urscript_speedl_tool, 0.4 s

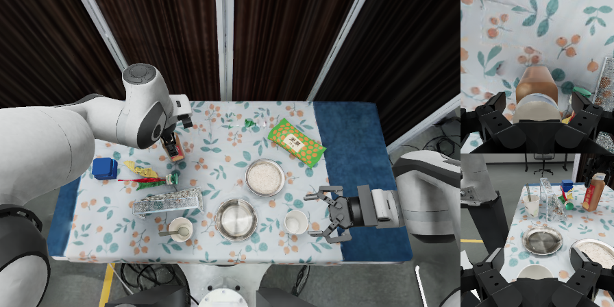R 218 713 120, -90 44 -1, 0 1 100, 85. L -185 764 366, 0 100 0, 33 0 -94, 85. Camera 880, 1 92 39, 100 -1 0

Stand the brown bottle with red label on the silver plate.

speedl(in_tool([0.002, 0.001, -0.001, -0.01, 0.00, -0.01]), a=5) # right
rq_move(0) # right
speedl(in_tool([0.000, 0.001, -0.001, 0.00, 0.00, 0.00]), a=5) # left
rq_move(120) # left
